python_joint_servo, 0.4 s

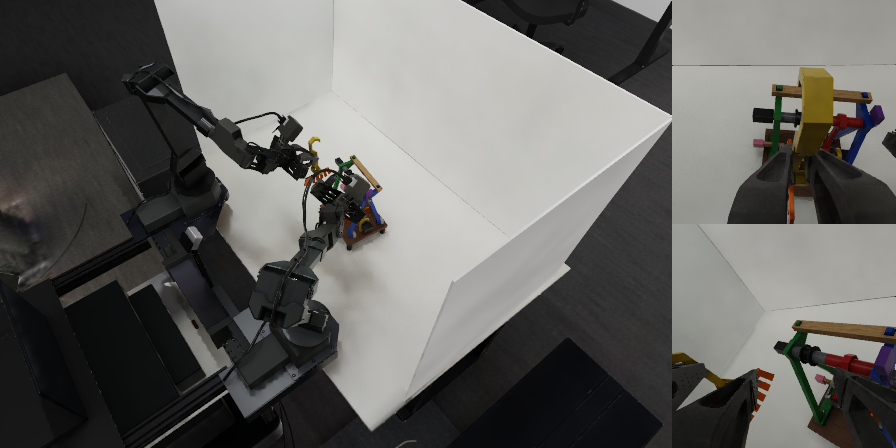R joints 33 -26 62 -18 -23 46, 287 -70 297, 72 65 -24, 46 -72 -52, 54. L joints -72 -16 37 68 59 -101, 264 36 319, 87 -9 -49, -9 -100 3, 7. Camera -222 -696 1231, 36 46 -81, 79 -61 0
right.servo_j([0.574, -0.459, 1.090, -0.307, -0.399, 0.802])
right.gripper.move(0.054)
left.servo_j([-1.259, -0.287, 0.653, 1.180, 1.033, -1.763])
left.gripper.move(0.007)

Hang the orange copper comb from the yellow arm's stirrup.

right.servo_j([0.511, -0.476, 0.823, 0.183, 0.277, 0.107])
right.gripper.move(0.055)
left.servo_j([-1.257, -0.091, 0.779, 1.380, 0.929, -2.094])
left.gripper.move(0.000)
